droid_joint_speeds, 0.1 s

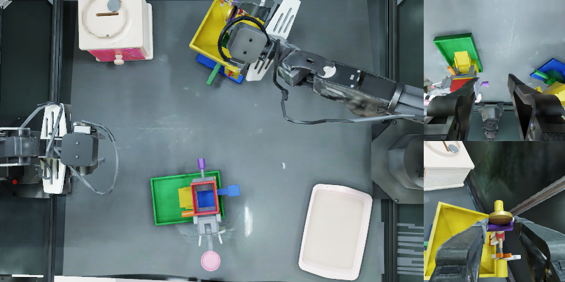R joints -23 -2 22 -75 21 47, 269 -26 257, 64 64 -42, 74 -38 55, 29. L joints 4 -43 44 -1 61 4, 19 235 222, 1 -49 -87, 100 1 1, 36. Camera 6 -4 876, 5 3 -100, 1 -100 -3

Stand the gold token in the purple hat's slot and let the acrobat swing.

[-0.02, 0.00, 0.00, 0.01, -0.04, -0.02, 0.26, 0.00, 0.00, 0.00, 0.00, 0.00, 0.00, 0.37]
